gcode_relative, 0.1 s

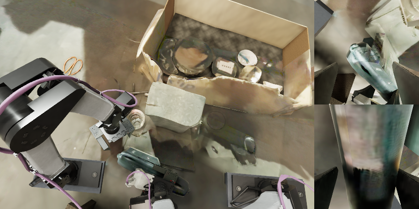R -26 -5 87, 33 13 -93, 90 -35 27, 87. L 117 198 167, -19 17 -97, 65 -72 -25, 87. Camera 84 7 885, 26 6 -96, 8 -100 -4

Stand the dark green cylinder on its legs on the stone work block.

T1 G91 G1 X1.2 Y0.5 Z-2.2
